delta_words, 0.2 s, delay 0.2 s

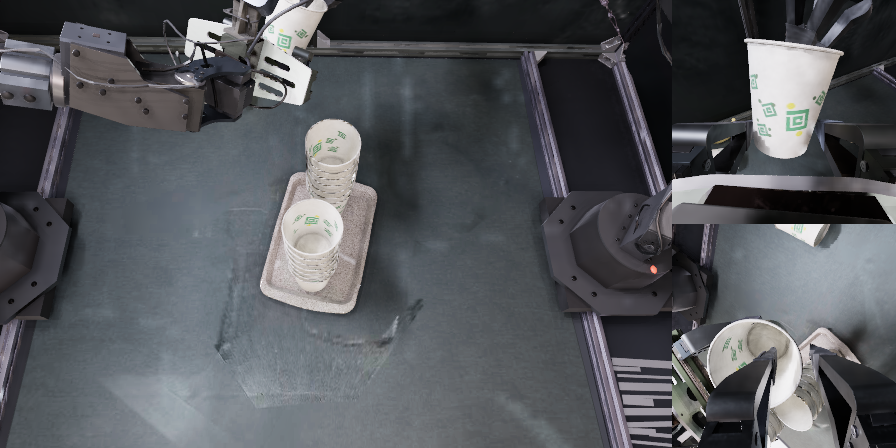R -7 433 492, -57 82 -9, 72 55 42, 25. L -48 472 449, 33 50 80, 91 4 -40, 55. Camera 711, 4 92 40, 100 -5 0

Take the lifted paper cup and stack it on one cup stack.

R down 10 near 3 tipnear 1 tipright 1 close 25 L down 1 tipaway 0 close 10
